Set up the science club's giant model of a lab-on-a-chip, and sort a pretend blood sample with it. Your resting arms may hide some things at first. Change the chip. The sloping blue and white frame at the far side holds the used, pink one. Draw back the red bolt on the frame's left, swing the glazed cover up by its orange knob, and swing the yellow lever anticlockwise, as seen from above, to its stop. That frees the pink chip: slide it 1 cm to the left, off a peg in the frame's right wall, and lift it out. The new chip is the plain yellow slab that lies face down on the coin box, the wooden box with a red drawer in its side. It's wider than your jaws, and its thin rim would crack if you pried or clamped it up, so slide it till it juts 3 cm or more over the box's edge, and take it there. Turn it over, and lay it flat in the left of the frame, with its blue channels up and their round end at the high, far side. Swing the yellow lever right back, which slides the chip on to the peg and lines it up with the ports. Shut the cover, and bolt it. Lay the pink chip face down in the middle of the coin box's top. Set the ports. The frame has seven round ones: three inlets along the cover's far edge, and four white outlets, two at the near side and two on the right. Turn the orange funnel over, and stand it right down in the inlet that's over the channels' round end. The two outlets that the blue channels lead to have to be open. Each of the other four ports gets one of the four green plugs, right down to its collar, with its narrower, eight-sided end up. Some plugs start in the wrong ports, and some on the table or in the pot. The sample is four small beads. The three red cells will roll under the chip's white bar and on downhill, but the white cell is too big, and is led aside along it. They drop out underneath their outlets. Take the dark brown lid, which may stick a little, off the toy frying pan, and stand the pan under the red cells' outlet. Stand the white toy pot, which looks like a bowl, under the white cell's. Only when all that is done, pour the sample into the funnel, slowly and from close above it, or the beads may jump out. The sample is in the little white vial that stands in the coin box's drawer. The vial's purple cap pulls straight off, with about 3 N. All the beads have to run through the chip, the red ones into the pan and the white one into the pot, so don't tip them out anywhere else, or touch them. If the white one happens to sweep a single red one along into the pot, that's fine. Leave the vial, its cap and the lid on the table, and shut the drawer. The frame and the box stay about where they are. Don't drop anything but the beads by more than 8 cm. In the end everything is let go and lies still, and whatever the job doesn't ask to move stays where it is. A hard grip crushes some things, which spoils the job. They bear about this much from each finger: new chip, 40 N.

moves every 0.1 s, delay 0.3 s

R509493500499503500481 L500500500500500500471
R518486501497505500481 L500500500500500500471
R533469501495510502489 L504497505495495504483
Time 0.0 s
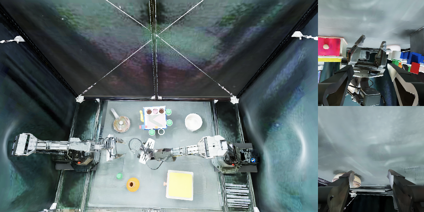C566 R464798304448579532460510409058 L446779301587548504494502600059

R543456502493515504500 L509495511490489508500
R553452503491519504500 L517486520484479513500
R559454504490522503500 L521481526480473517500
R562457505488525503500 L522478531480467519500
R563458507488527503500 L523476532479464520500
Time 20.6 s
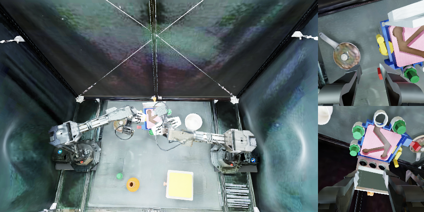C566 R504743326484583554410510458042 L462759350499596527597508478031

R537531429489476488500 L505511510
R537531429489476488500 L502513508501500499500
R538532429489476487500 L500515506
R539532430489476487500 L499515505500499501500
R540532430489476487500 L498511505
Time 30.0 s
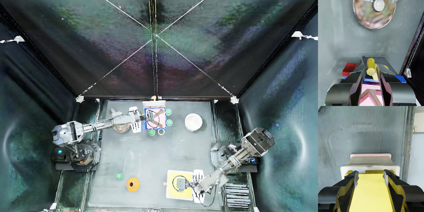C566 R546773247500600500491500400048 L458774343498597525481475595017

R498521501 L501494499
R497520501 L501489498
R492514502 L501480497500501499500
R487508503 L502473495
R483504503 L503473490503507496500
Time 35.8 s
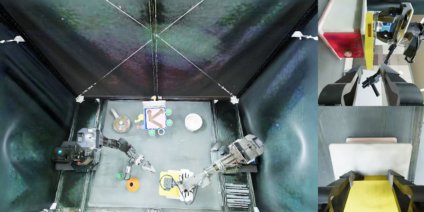C566 R530782249501600500491500400057 L490780266576500434500400500035

R505472517502487498500 L511501487
R504474528503480496500 L512502485
R504475543504469494500 L513502484
R506474553505462492500 L513501485
R509470561506456490500 L512501484
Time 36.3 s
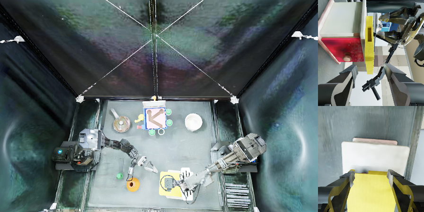C566 R532773253504600503506502400057 L494781264576500435499400500045

R510465563506454489500 L513500485
R511463565506453489500 L512500485
R510462565506453489500 L512499485
R505465566507455489500 L509499487
R501468566507456489500 L507500489
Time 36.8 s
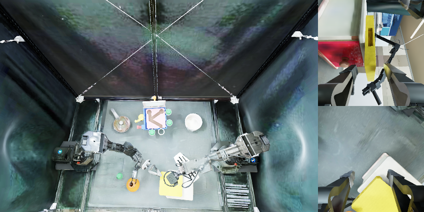C566 R535760279513598516571502429057 L500781259576500435499400499045

R495474566507461490500 L504500492
R490478567506466491500 L502499494
R480486566504477494500 L500499495
R472494564503486496500 L500499496
R463505559502495498500 L500500496
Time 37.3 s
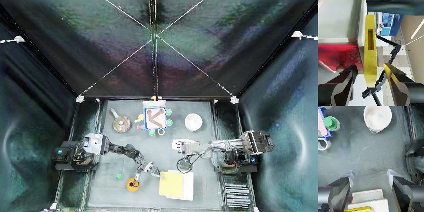C566 R534747308512594533599491491057 L503781256576500435500400499045

R456512555 L500498497
R451520550501500500500 L500499497
R448524547 L500499497
R446526544 L500499497
R445527543501500501500 L500499497
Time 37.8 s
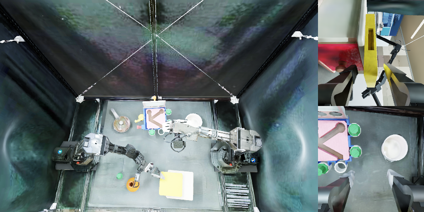C566 R517749334511593536599488502057 L503781256576500435500400500045

R448527540 L499499497
R452527538 L499499497
R465527530 L500499497
R477526524500501499500 L500499498
R488520513 L500499498
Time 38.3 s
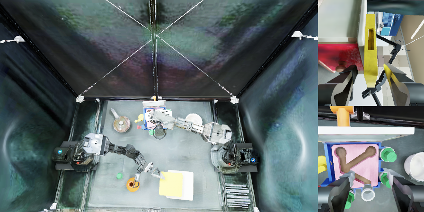C566 R493762352509592537599489503057 L503781256576500435500400500045

R496514507499500499500 L499499497
R501506503 L500499497
L500499498
R501498500 L500499498
R501497500
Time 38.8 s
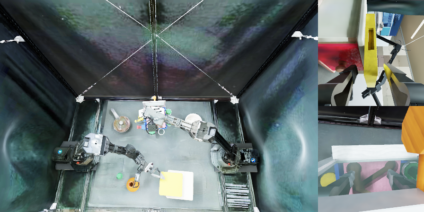C566 R487772359511592536599487502057 L503781256576500435500400500045

R502497500 L499500498
R502495500 L500499498
R501496500
R502496500
R502495500
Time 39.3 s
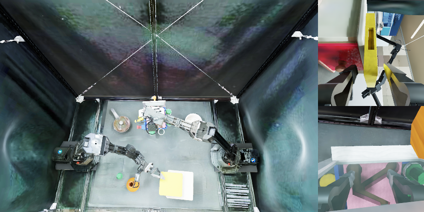C566 R487772359511593536599487502057 L503781255576500435500400500045

R501495500
R502495500
R502496499
R502496499
R502496499
R502495500
R502496499
R502496500
R501495500
R502497499
R502497500
R502496500
R502496499
R502496499
R502496499
R501495500
R501496500 L500499501500499500463
R502497500 L500499500500499500463
R501496500 L499499499500500500476
R501496500 L499499500500500500492
R501496500 L499499500500500499492
R501496500 L499499500500500499492
R501496500
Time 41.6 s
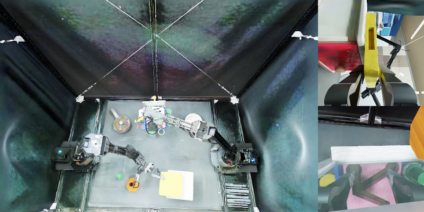C566 R487772359511593536599487502057 L503781255576500435500400500018

R501496500
R500498499
hold
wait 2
L499497500
L499494500
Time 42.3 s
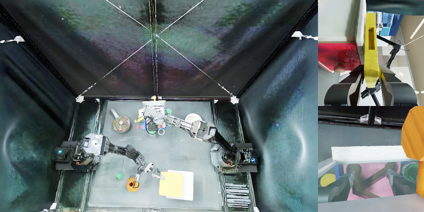C566 R487771359511593536599487502057 L503781255576499435500400500018

L499487500498500502490
L499480500496500504490
L499472500488498511490
L499467500481497516490
L500463500473496522490
L500461501467496525490
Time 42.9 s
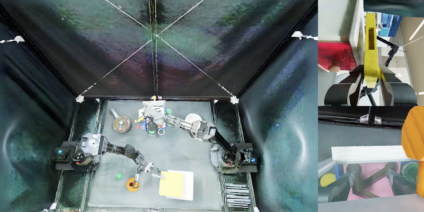C566 R487771359511593536599487502057 L503776255577500436506400507018

L500462502464495527490
L500464502463495527490
L500468501463495526490
L500471501463495525490
L501476502462494525490
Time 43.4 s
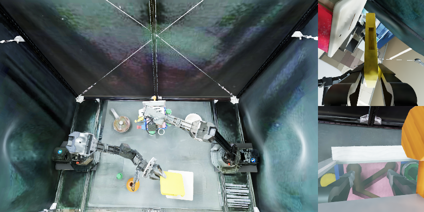C566 R487771359511593536599487502057 L504761255580500441540427555018

L502478501462494524490
L502486501461495523490
L502491501461495522490
L502497501460495522490
L501502501460495521490
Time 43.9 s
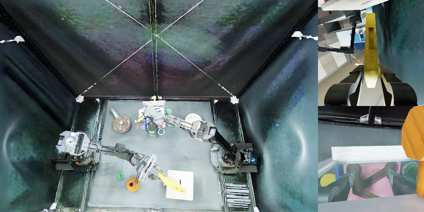C566 R487771359511593536599487502057 L504754256585500447553493585018

L501512501460495521490
L501519501460495521490
L501529501459495521490
L501534501459495521490
L501538500459496520490
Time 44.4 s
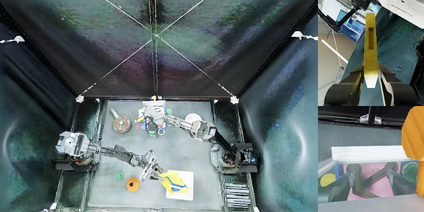C566 R487771359511593536599487502057 L505755257589498455537562569018

L501539500460496519490
L500539501466496515490
L499535501472497512490
L498528500483498508490
L499523500491499505490
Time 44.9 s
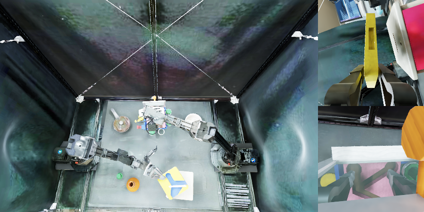C566 R487771359511593536599487502057 L506770257593498463509598516018

L499518500497500502490
L499517499
L499513498
L499511499
L499507499
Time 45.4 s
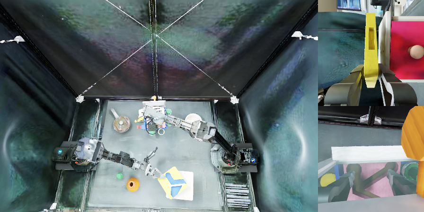C566 R487771359511593536599487502057 L505779258594498465501600499018

L499504499
L499503499
L500503499
L500503499
L500502499
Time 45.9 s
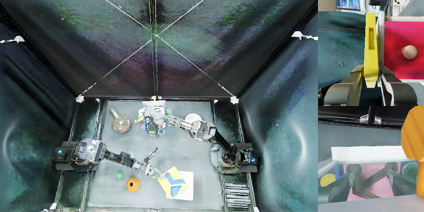C566 R487771359511593536599487502057 L505781258594498465501600498018

L500502499
L500503499
L500502499
L499502499
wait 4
R501502501
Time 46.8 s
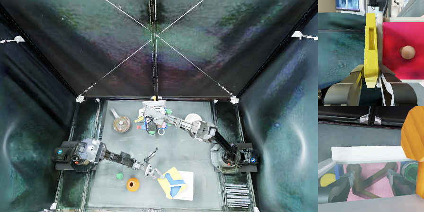C566 R487771359511593536599487502057 L505781257593499464501600499018

R500506501
R501507501
R502508503
R502509502
R502508503
R502509502
R502510503
R502508502
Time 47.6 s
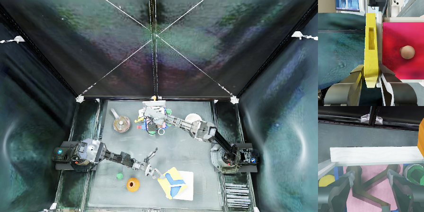C566 R487774359510593537599488503057 L505781257593499464501600499018

R502507501
R502507501
R503507501
R504507501
R506506501
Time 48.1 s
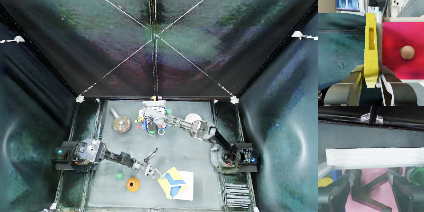C566 R487776360510593537599488503057 L505781257593499464501600499018

R508504502
R507501501
R508502502
R507502501500500501500
R505503502500499507500
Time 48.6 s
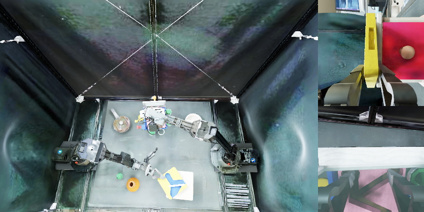C566 R489778360511593536599487503057 L505781257593499464501600499018

R504505503500498511500
R504508504499498510500
R503510503499499506500
R503509503
R504511503
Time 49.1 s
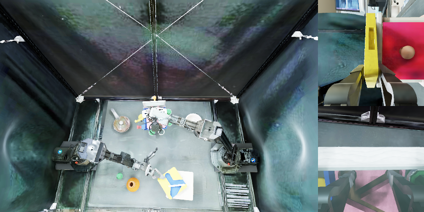C566 R489779361500593537600498507057 L505781257593499464501600499018

R504514504
R504514504
R500500500500500500500
hold
hold
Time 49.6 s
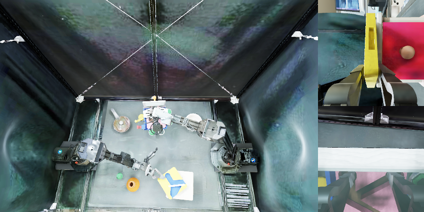C566 R489779361496593537600501508057 L505781257593499464501600499018

hold
R500502501500500500478 L500499500500500500529
R500502501500500500478 L500500499500500500529
R501502501500500499483 L500500500500500500521
R501502500500500499483
R502502500500500499483
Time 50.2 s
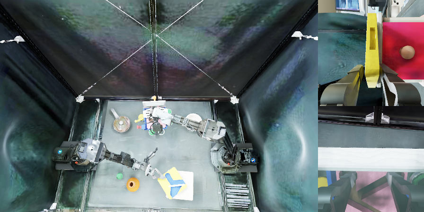C566 R489779361495593537600502508053 L505781257593499465501600499042

R502502500
R502502500
R501502500
R501502500
R501502500 L495499502
R501502500 L490500504
R501502501 L482498508
R501502501 L477495511
R500502500 L474491513501499497500
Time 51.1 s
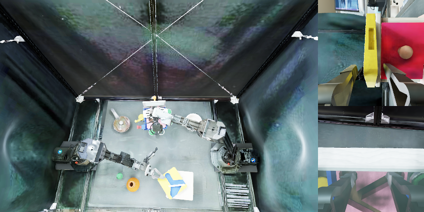C566 R489779361495593537600502508053 L503783257593500464500600500045

R499502501 L473490515502498497500
R496502500 L477489515510496494500
R494501500 L480489516516494492500
R493499501 L486486518528489488500
R492499500 L489485518536486486500
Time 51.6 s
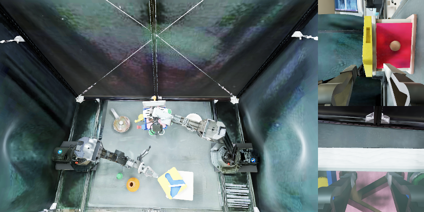C566 R489779361496593537600501507052 L492783262594500465501600505045

R493495500 L490483518544485486500
R494492499 L490483520548483487500
R495488498 L490483521551482489500
R495483497 L489484522552481491500
R495475495 L489484522552480495500
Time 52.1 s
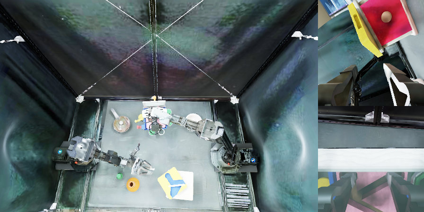C566 R488779361498593536600500506052 L488778270599497484513577563045

R495468495502498502490 L489484522552479498500
R495460493502497502490 L489484522551478501500
R495453490503496502490 L489485522550478504500
R494448489504496502490 L489485522548477508500
R495452487502498503500 L489485523547477510500
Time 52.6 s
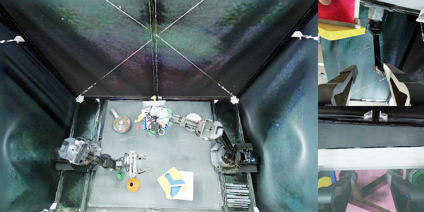C566 R488776360500594534600499503051 L483772280599492510490500599045

R500463484501500502500 L490482521545476513500
R504466484500502502500 L491482522543475516500
R500500500500500500500 L500500500500500500500
R500500500 L500500500500500500500
R499503499 L500501502503499502500
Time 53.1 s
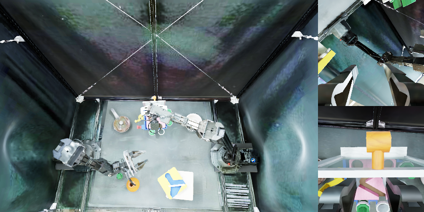C566 R488759356499593537600499505036 L478767290592492540468426559045

R501501499 L499500503506497503500
R500501498
R500501498 L501498499
hold
R499505499500501498522
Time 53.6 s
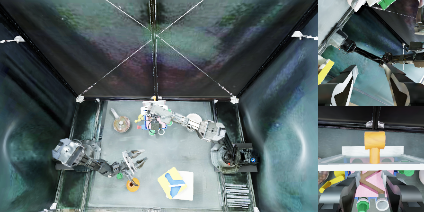C566 R488758356498593537600500505036 L478767291592492539469425558045

R499509500500501497522
R497514501500501495513
R494518501499501494500 L501498499
R494521501499501494500
R494522502500502494500
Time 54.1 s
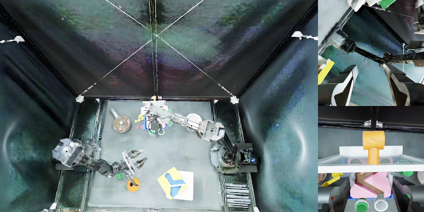C566 R489760357502593537600497504057 L478767291592492539469425558045

R495520502500501495500
R495519501500501496500 L501499498
R495514499
R496510499
R496507499
